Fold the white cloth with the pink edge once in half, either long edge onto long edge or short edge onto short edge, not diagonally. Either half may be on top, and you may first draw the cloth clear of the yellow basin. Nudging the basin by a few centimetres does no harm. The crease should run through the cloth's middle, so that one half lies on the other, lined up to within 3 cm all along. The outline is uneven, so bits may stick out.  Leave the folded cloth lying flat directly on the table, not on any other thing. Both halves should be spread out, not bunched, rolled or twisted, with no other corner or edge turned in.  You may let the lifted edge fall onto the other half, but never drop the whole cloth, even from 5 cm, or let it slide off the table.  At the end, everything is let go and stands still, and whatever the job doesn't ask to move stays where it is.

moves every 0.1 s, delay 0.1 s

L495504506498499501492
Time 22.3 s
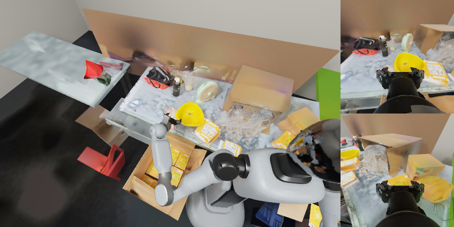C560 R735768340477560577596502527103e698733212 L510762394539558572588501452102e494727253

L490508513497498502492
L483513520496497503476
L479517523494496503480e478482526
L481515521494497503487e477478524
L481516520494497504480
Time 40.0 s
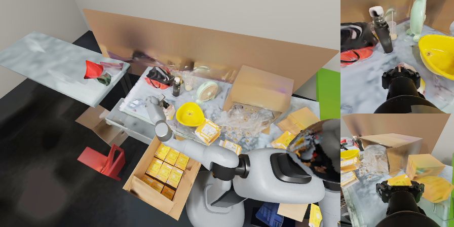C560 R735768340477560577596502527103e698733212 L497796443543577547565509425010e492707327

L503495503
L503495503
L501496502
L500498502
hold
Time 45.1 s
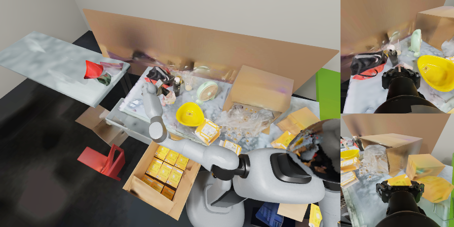C560 R735768340477560577596502527103e698733212 L498756450546570554566514426010e485696323

hold
hold
hold
hold
hold
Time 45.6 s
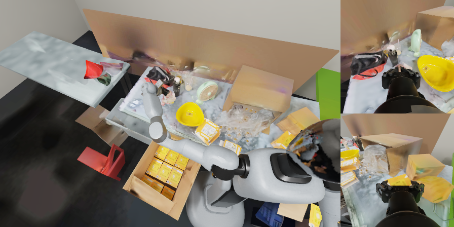C560 R735768340477560577596502527103e698733212 L498756450546570554566514426010e485696323

hold
hold
hold
hold
hold
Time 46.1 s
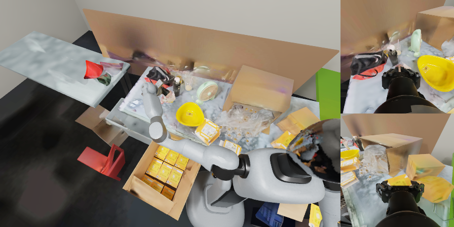C560 R735768340477560577596502527103e698733212 L498756450546570554566514426010e485696323

hold
hold
hold
hold
hold
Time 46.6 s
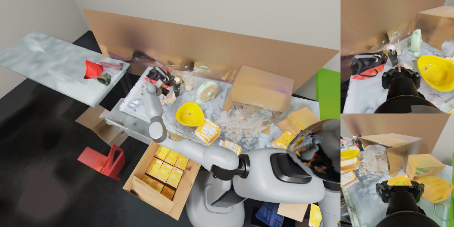C560 R735768340477560577596502527103e698733212 L498756450546570554566514426010e484696322

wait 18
L497509488
L493518476
L489523470
L495513481
L497513480
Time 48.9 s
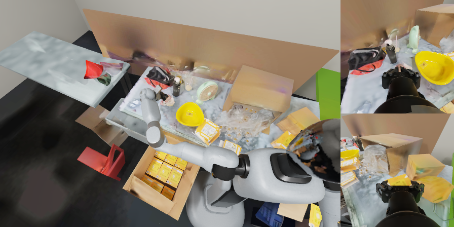C560 R735768340477560577596502527103e698733212 L495763442546571554566514426010e480695315

L494514475
L488519468
L494512478
L496514478
L495518475
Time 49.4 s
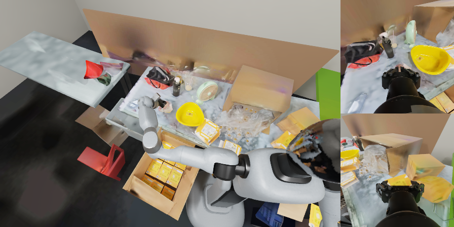C560 R735768340477560577596502527103e698733212 L492770429546570555566515426010e476691304

L491523470
L494523473
L495521478
L496517483
L496512488
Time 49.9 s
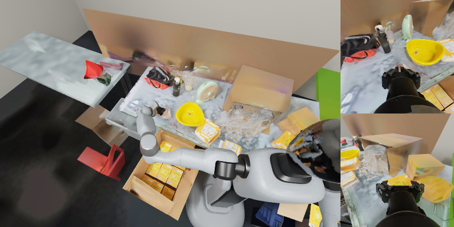C560 R735768340477560577596502527103e698733212 L488780418546570554566514426010e473687299

L497510491
L498509493
L498509493
L497508494
L497507495
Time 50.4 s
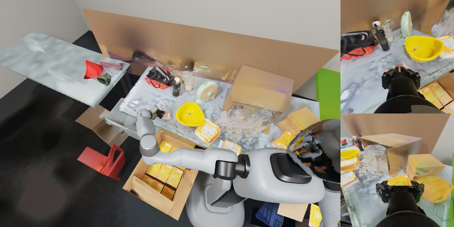C560 R735768340477560577596502527103e698733212 L488784415546570554565514426010e473686298

L497507496
L498507496
L498507496
L499505498
L500503499
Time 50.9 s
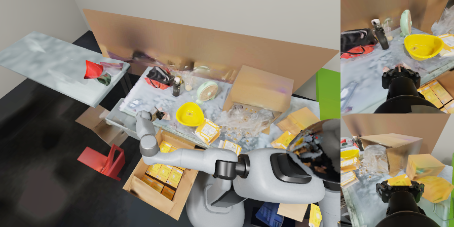C560 R735768340477560577596502527103e698733212 L487787413546570554565515426010e473686298

L500502499
hold
L500502499
L500502499
hold
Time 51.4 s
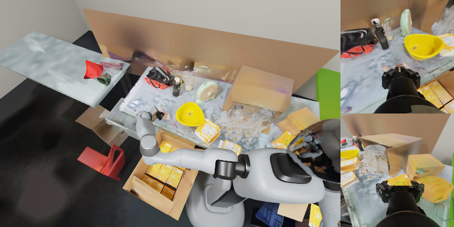C560 R735768340477560577596502527103e698733212 L487787413546570554565515426010e473687298

hold
hold
hold
hold
hold
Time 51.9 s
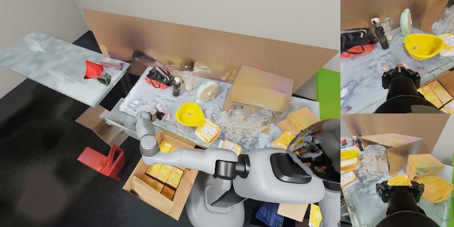C560 R735768340477560577596502527103e698733212 L487788413546570554565514426010e474688298

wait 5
L499500505
L498500511500498499500
L496499522500497497500
L494499528500496496500
L492499531500495496500
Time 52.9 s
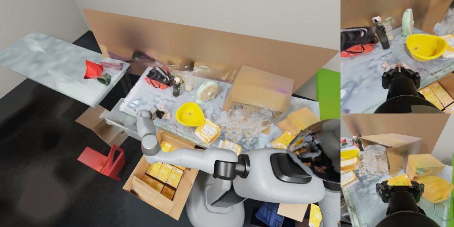C560 R735768340477560577596502527103e698733212 L487789418547570554567512427010e475692302

L490500530500495497500
L491503531499495497500
L493508529497496497500
L494511525497496499500
L493513519497497500500
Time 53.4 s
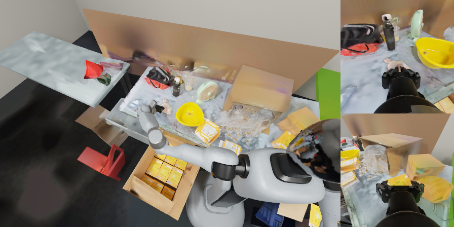C560 R735768340477560577596502527103e698733212 L486792433547569555572506431010e484704316

L494509511498498500500
L494508508498498502500
L494509505497499503500
L499508506
L499507504499500501500
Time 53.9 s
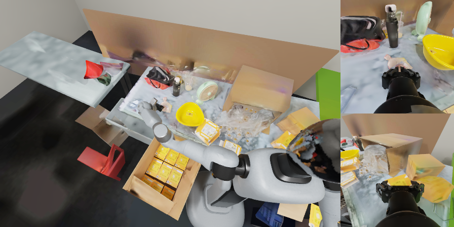C560 R735768340477560577596502527103e698733212 L485798438545572553573505432010e491708326

L496506502498500502500
L497504503
L499505503499499501500
L498506502498499502500
L498505502
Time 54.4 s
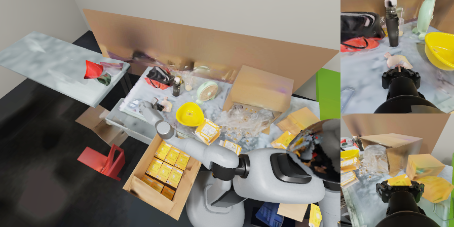C560 R735768340477560577596502527103e698733212 L485801440543574551573505432010e496709331

L499503501
L498502498
L498502498
L498502498
L498502498
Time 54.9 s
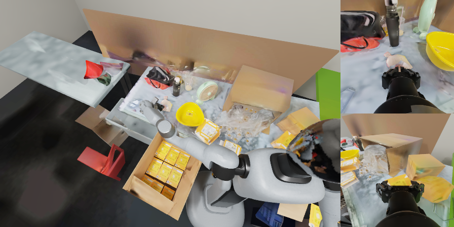C560 R735768340477560577596502527103e698733212 L485801441542575551573505432010e497709333

L499502498
L499501498
L499501498
L499501499
hold
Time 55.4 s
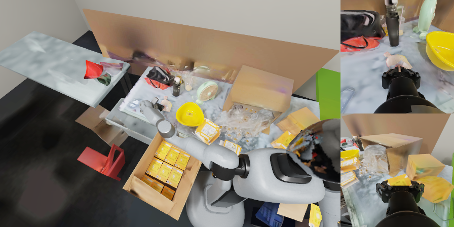C560 R735768340477560577596502527103e698733212 L485801441542575551573505432010e497709333

hold
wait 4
L500495498
L500490496
L501480494499500499500
L504471495
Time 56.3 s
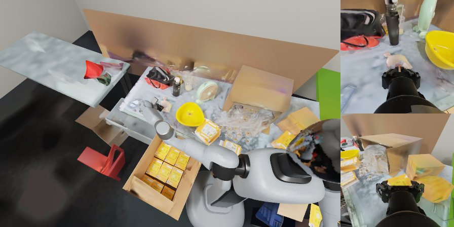C560 R735768340477560577596502527103e698733212 L483800438541577549574504432010e493707329

L505468492501500497500
L506470488
L505473482500500498500
L505473478500500497500
L504478474
